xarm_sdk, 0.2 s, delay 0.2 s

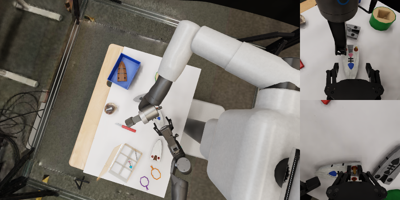R 322 -43 51, -2 -1 -100, 69 -73 -1, 16. L 254 -7 96, 52 -59 -62, -74 -67 1, 68. Camera 325 -62 927, 2 -6 -100, -97 -25 -1
right.set_servo_cartesian([322.0, -42.6, 50.8, -179.6, 1.1, 43.3])
right.set_gripper_position(193)
left.set_servo_cartesian([253.9, -6.9, 96.3, 179.0, -51.4, -47.3])
left.set_gripper_position(796)

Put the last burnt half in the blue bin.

right.set_servo_cartesian([326.3, -52.7, 80.9, -179.6, 0.3, 41.3])
right.set_gripper_position(665)
left.set_servo_cartesian([254.0, -5.1, 95.5, 179.1, -51.2, -47.2])
left.set_gripper_position(801)
